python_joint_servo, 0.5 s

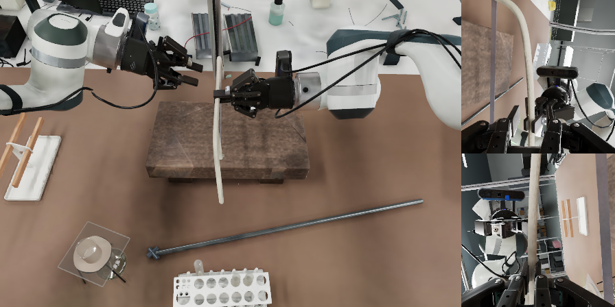R joints 3 21 28 -110 97 120 -36, 534 -14 353, -2 100 -9, -12 -9 -99, 12. L joints -3 24 -26 -98 -74 124 15, 586 45 372, -5 -95 -32, 13 -32 94, 38. Camera -11 -29 932, 55 -2 -83, 1 -100 2
right.servo_j([0.046, 0.370, 0.489, -1.918, 1.700, 2.100, -0.633])
right.gripper.move(0.012)
left.servo_j([-0.056, 0.415, -0.446, -1.715, -1.295, 2.162, 0.256])
left.gripper.move(0.038)

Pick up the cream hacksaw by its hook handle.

right.servo_j([0.044, 0.371, 0.496, -1.917, 1.726, 2.100, -0.649])
right.gripper.move(0.000)
left.servo_j([-0.058, 0.421, -0.450, -1.714, -1.307, 2.170, 0.265])
